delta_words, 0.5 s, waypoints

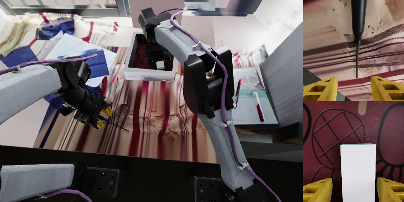R 9 545 451, 4 95 30, 99 -8 11, 47. L -191 510 164, 27 95 -16, 44 2 90, 34. Camera 571, -4 91 41, 100 4 0

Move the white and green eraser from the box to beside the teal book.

R right 1 down 7 near 2 tipnear 1 close 47 L right 3 down 22 near 1 tipaway 0 open 1
